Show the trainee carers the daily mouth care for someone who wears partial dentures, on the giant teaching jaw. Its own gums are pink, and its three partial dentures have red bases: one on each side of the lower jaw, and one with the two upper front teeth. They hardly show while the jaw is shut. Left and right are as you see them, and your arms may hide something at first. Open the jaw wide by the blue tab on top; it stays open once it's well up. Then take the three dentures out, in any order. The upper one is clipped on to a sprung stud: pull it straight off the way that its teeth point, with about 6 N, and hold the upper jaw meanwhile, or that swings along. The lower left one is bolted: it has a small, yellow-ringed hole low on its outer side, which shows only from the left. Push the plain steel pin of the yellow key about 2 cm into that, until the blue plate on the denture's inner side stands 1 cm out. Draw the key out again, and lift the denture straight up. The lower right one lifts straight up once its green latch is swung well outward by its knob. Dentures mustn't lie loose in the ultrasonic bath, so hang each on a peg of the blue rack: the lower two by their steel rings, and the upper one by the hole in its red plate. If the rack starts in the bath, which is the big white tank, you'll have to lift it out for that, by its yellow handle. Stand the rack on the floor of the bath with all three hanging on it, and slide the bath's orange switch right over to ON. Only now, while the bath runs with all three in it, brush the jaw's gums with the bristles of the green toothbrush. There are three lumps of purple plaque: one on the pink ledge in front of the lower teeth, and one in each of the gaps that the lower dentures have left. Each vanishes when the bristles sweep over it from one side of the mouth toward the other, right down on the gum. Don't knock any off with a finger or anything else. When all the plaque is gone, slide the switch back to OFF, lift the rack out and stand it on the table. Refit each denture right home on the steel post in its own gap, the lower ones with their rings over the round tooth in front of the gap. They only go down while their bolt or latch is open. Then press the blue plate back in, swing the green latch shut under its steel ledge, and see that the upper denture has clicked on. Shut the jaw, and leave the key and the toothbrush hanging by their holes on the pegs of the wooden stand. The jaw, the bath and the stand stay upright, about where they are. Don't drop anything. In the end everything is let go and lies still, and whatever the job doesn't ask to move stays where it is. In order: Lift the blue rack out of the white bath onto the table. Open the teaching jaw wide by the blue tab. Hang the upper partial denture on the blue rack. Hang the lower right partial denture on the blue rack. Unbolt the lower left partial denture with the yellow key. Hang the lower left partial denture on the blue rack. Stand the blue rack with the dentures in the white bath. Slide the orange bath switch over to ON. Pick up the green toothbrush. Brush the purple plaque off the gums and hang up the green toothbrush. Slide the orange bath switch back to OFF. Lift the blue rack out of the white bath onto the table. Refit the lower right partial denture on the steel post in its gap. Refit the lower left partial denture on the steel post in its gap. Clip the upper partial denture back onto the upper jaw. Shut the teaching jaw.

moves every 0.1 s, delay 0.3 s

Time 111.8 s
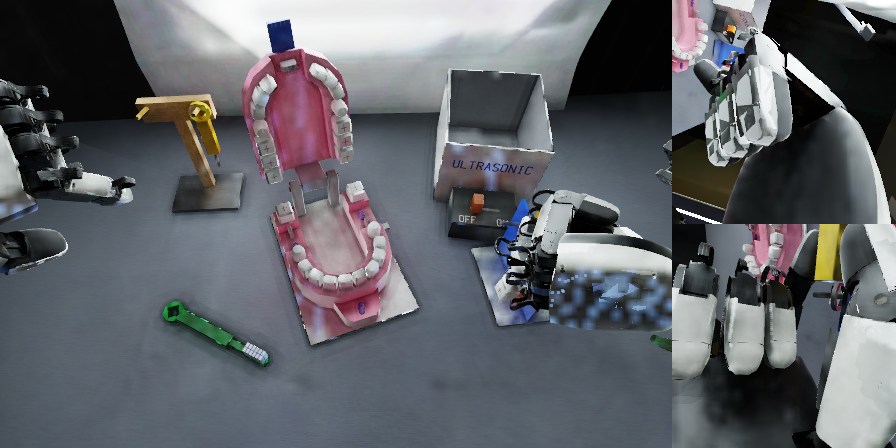C554 R550591313494576564600500509014 L441570305540592499586463536054

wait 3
R502490498500501500490
R503480497500503500490
R506465496500506501490
R508451498502509501490
R508446512503509501490
R508448524503507501490
R507451535506505500490
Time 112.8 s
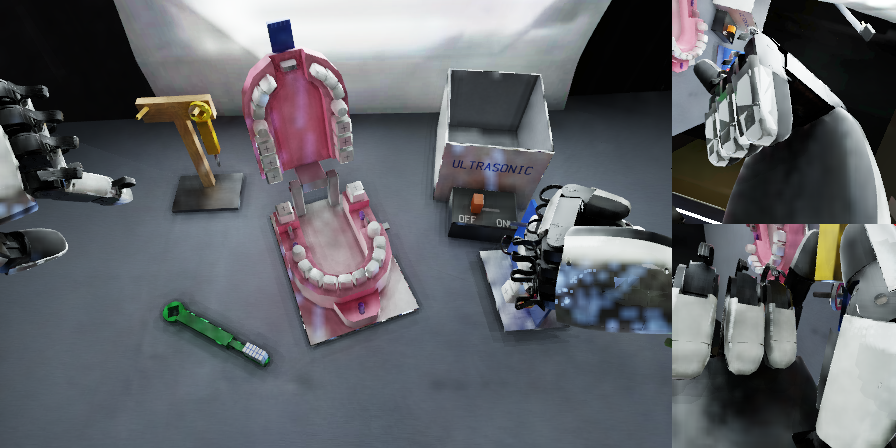C554 R551583311500579561600499502014 L441570305540592499586463536054

R508454540507505499490
R507459543506505499490
R504461545507504499490
R500468544507502498490
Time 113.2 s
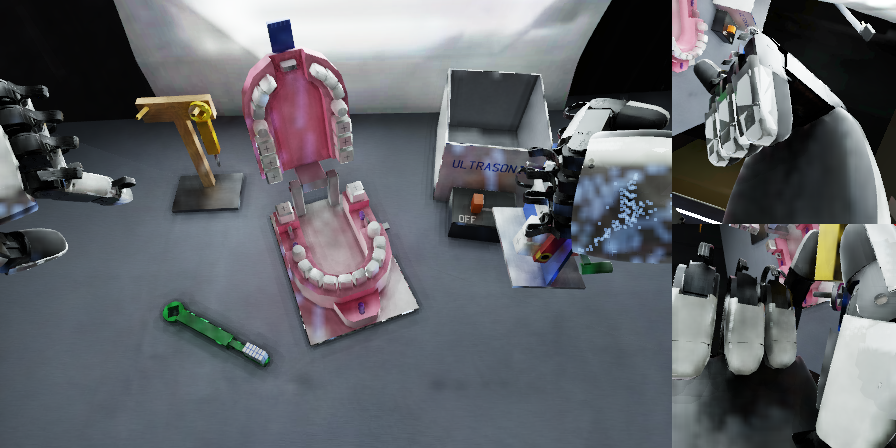C554 R552570318503581559600501494014 L441570305540592499586463536054

R497474542506501498490
R496481533504501499490
R493487533503500500490
R492491537502500500490
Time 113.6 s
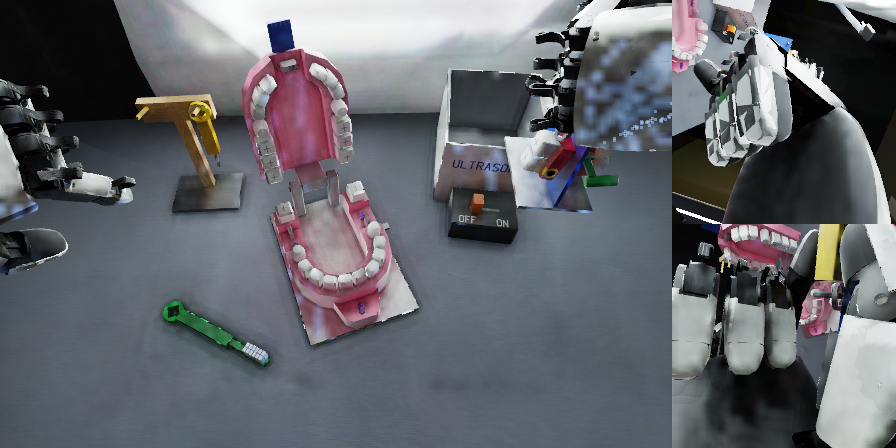C554 R555557335508578561599500487014 L441570305540592499586463536054

R493493533
R493496534503501500490
R492500534
R493501532501501501490
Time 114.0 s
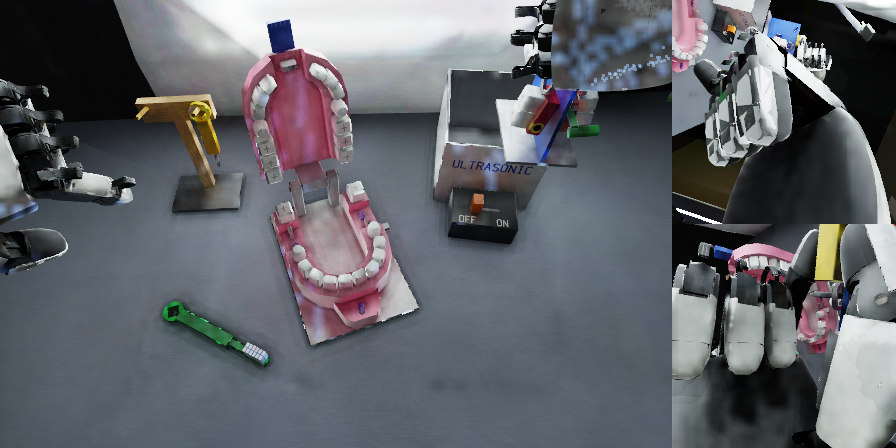C554 R553555347509578562599499486014 L441570305540592499586463536054

R494500520
R494500516
R495500516501501500490
R497500517
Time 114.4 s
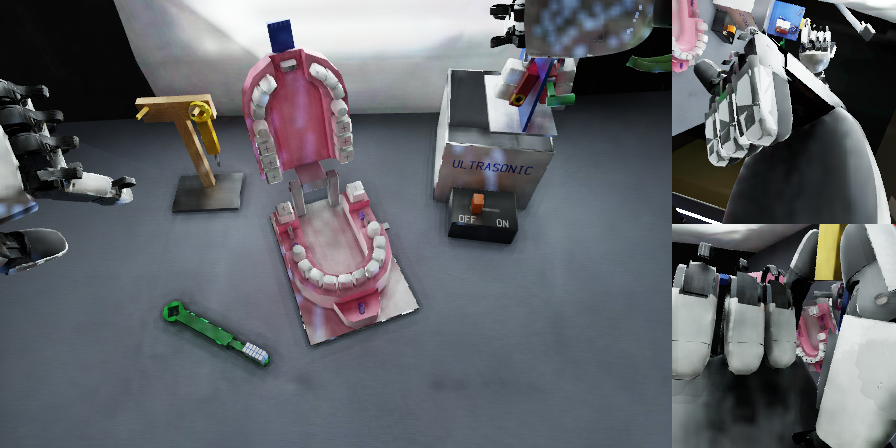C554 R552556358510577563599500485014 L441570305540592499586463536054

R498499514
R498499512
R499499510
R499499510
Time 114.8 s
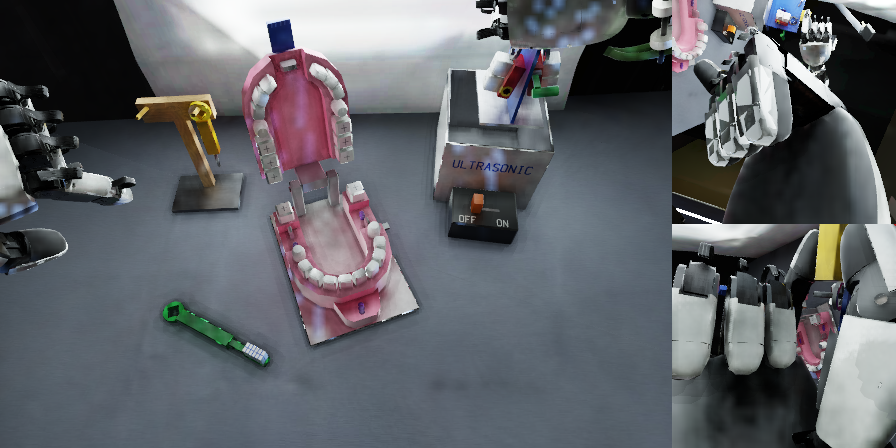C554 R550557363510577562599500484014 L441570305540592499586463536054

R499498510
R499498510
R499497507
R500497504
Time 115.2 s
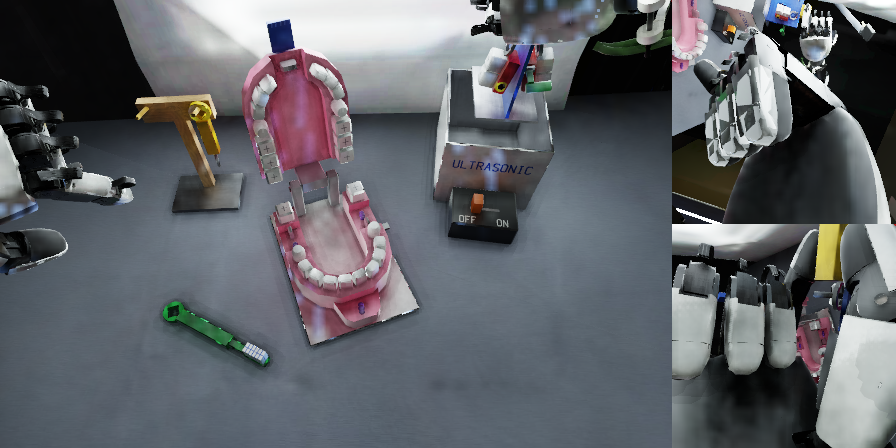C554 R550558366510578562599500484014 L441570305540592499586463536054

R500497502
R501496502
R501496502
R501496502
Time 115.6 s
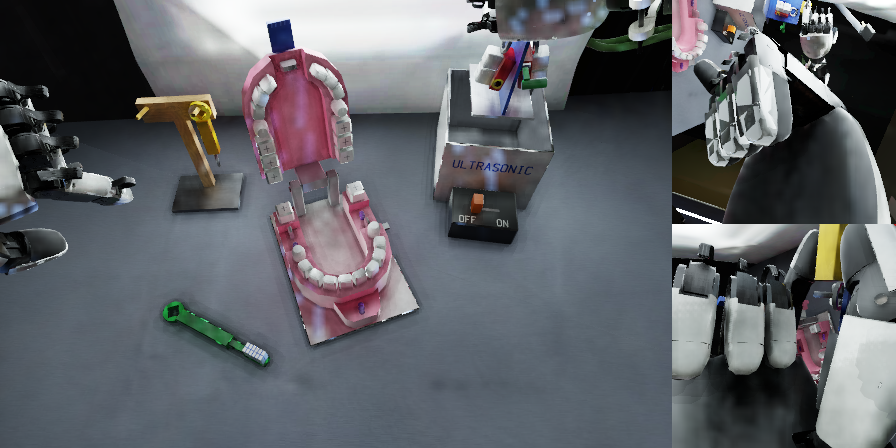C554 R549558367510578562599500484014 L441570305540592499586463536054

R501496502
R501497502
R501498501
hold
hold
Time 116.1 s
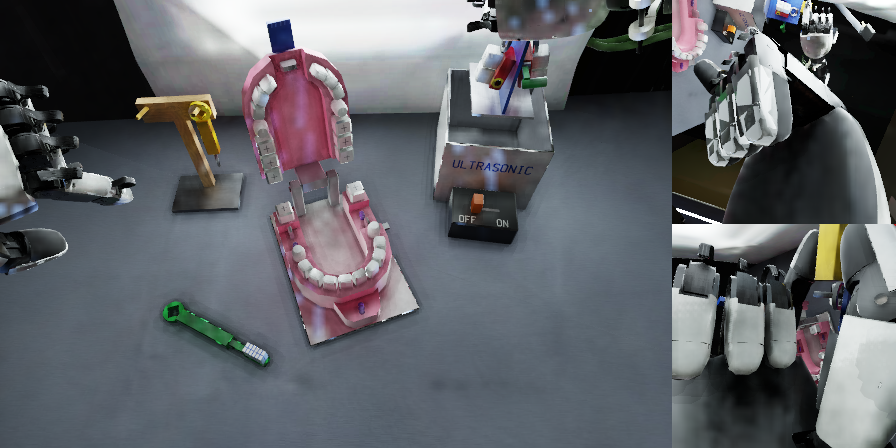C554 R550558367510577563599500484014 L441570305540592499586463536054

hold
R500513501499501500490
R501526502
R501538500
R500542499
R500530499
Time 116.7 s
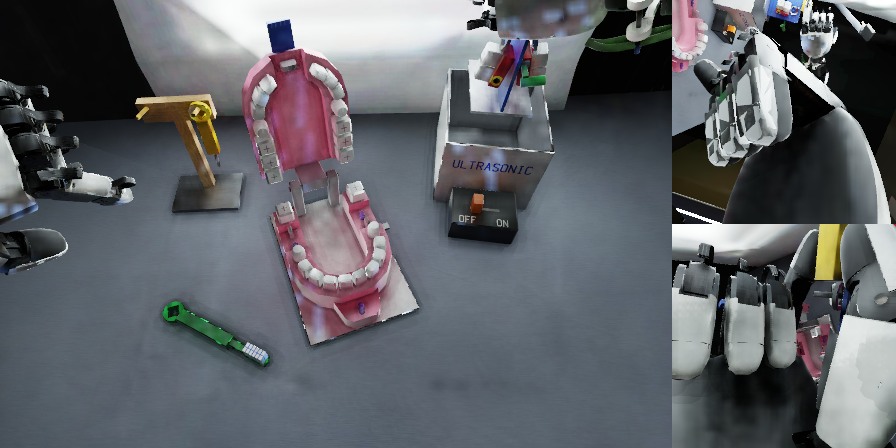C554 R550560368510576564599501483014 L441570305540592499586463536054

R499529498
R498528499
R501529498
R500525498
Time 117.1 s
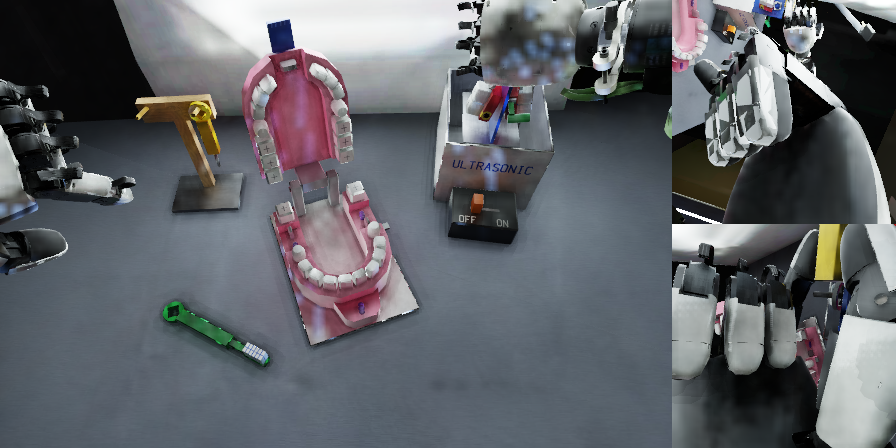C554 R549572368510577564599500483014 L441570305540592499586463536054

R499519498
R498517498
R499514499
R500512499
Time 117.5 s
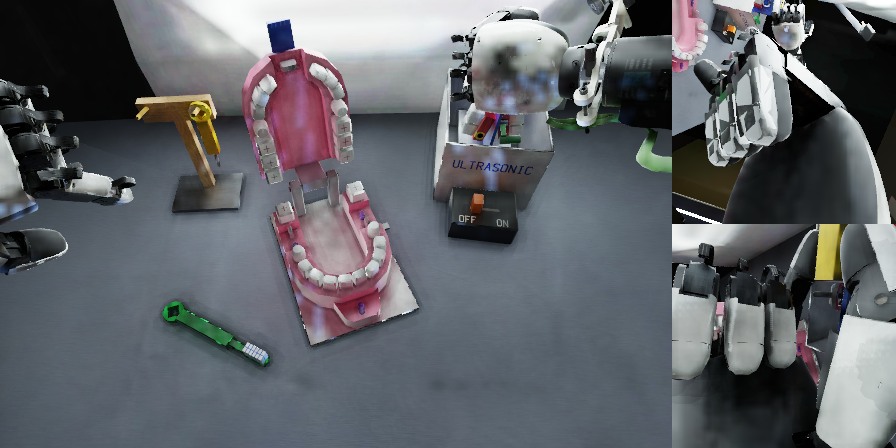C554 R550581368512577563598500482014 L441570305540592499586463536054

R500509499
R500509498
R500509498
R500509498
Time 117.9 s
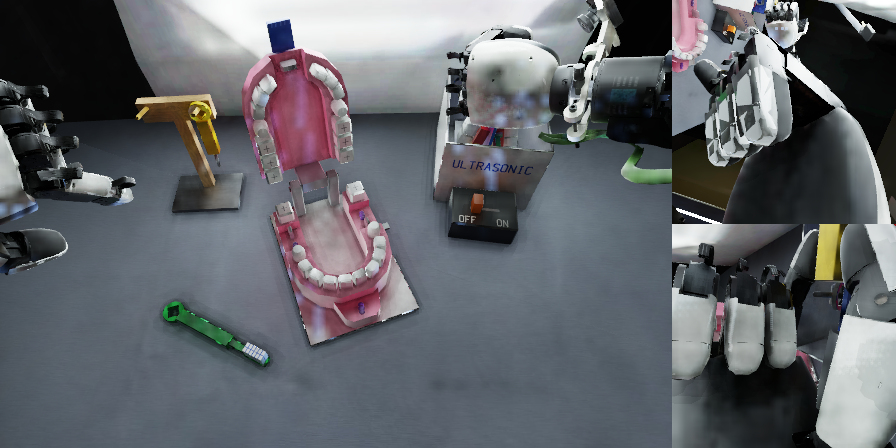C554 R549586368512577562598500482014 L441570305540592499586463536054

R500506499499500500520
R500503499499500500520
R501502499499500501514
R501504498499500500510
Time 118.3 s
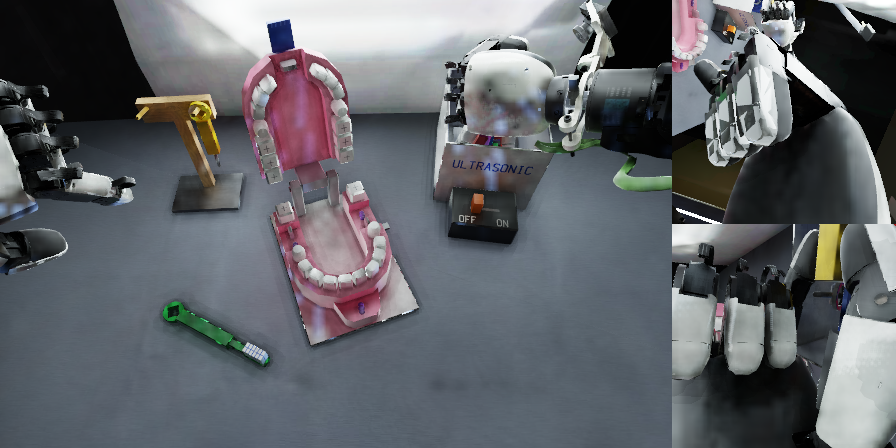C554 R549588368512577562598500482014 L441570305540592499586463536054

R502505497499500499507
R501506496499499500506
R501504498499499500505
R501503498499500500505
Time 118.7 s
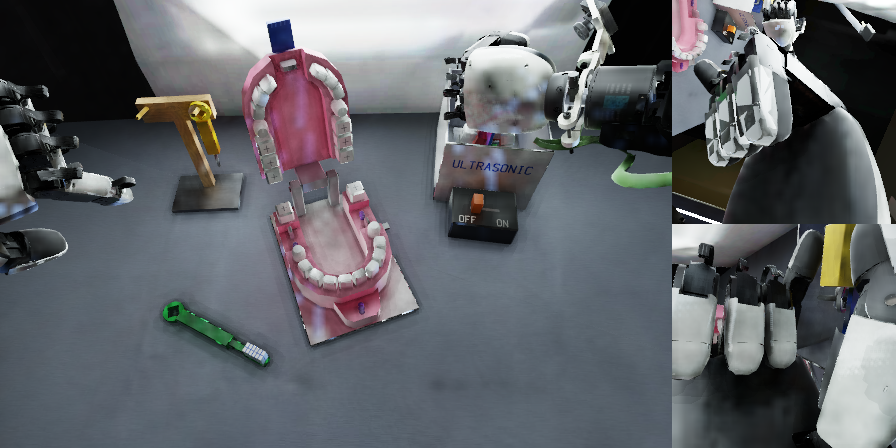C554 R549587369511577563598501481023 L441570305540592499586463536054

hold
hold
hold
hold
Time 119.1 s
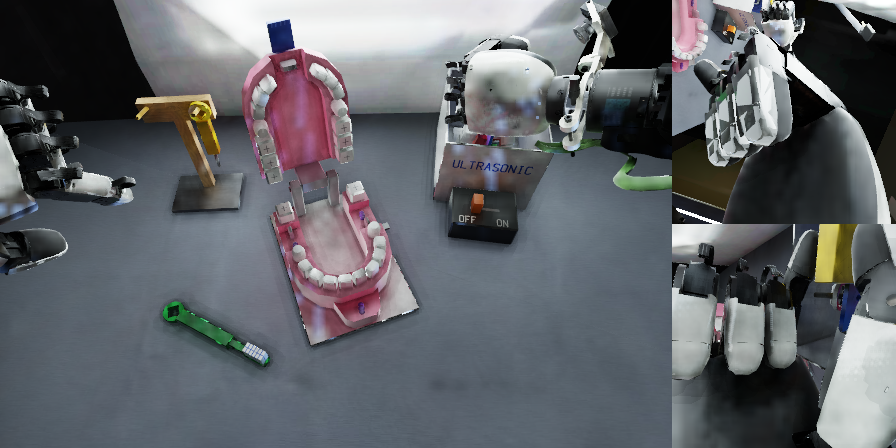C554 R550588368511578562598500482024 L441570305540592499586463536054

hold
R498490490
R496479480
R496480471499500500500
R498488466499502500500
R501495463498503499500
R498502462497502500500
R496505463497501499500
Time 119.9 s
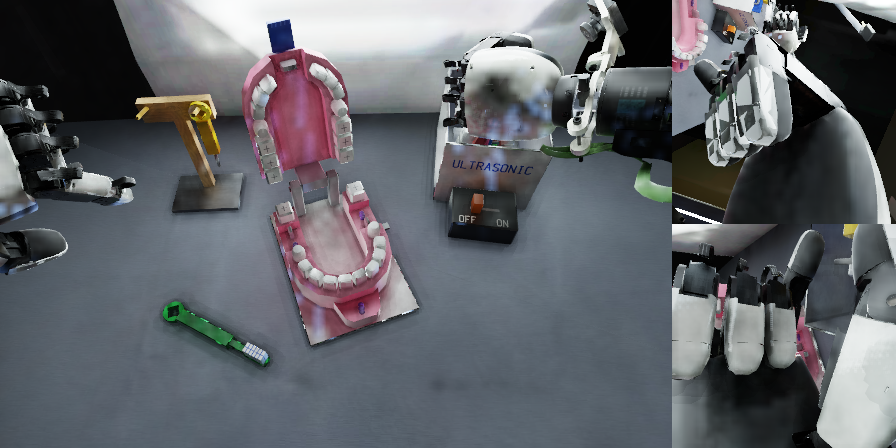C554 R547583360511578562598500482024 L441570305540592499586463536054

R494509462496501499500
R492516467496500500500
R491525470494499501500
R492527475493499501500
